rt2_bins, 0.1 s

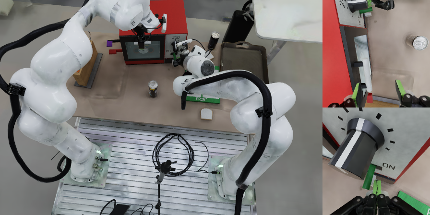R 559 -48 96, 61 35 -71, 50 -87 -1, 0. L 498 147 294, 9 1 -100, -98 -17 -9, 64. Camera -209 -9 1170, 39 3 -92, 11 -99 2

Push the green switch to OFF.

0 127 132 128 128 128 128 255 128 128 128 128 128 128 64
